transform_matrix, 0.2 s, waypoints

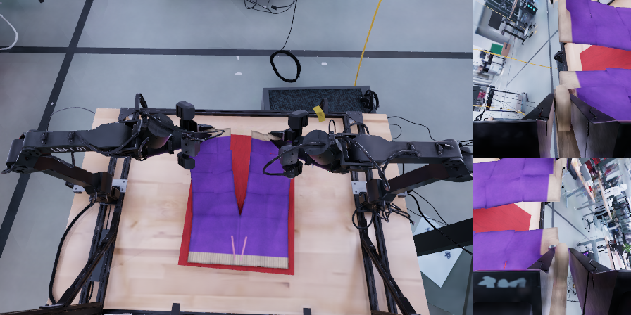R 93 -97 330, 55 70 -45, 63 1 78, 13. L 108 82 329, 48 -75 -45, -64 5 -77, 12. Camera -274 -15 1020, 40 2 -92, 3 -100 -1
right matrix: -0.548 0.628 0.553 0.093 0.713 0.005 0.701 -0.097 0.437 0.778 -0.451 0.330; gripper: 0.013
left matrix: -0.597 -0.640 0.484 0.108 -0.662 0.052 -0.748 0.082 0.454 -0.766 -0.455 0.329; gripper: 0.012

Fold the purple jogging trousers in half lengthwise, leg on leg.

right matrix: -0.679 0.297 0.672 0.002 0.708 0.020 0.706 -0.090 0.197 0.955 -0.224 0.430; gripper: 0.000
left matrix: -0.733 -0.313 0.604 0.017 -0.645 0.040 -0.763 0.090 0.215 -0.949 -0.231 0.429; gripper: 0.000
